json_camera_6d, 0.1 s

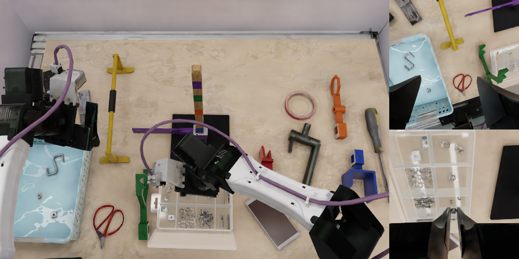R 17 152 924, -34 35 87, 4 -92 38, 10. L -268 12 827, 25 -4 97, 95 20 -23, 89. Camera 983, -2 -40 -92
{"right": {"position": [0.017, 0.152, 0.924], "rotation": [-0.940, -0.161, -0.301, 0.036, -0.923, 0.382], "gripper": 0.010}, "left": {"position": [-0.268, 0.012, 0.827], "rotation": [0.184, -0.979, -0.091, 0.951, 0.200, -0.235], "gripper": 0.089}}

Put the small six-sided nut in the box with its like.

{"right": {"position": [0.023, 0.167, 0.955], "rotation": [-0.947, -0.152, -0.282, 0.029, -0.917, 0.398], "gripper": 0.000}, "left": {"position": [-0.268, 0.012, 0.827], "rotation": [0.184, -0.979, -0.092, 0.951, 0.201, -0.235], "gripper": 0.089}}
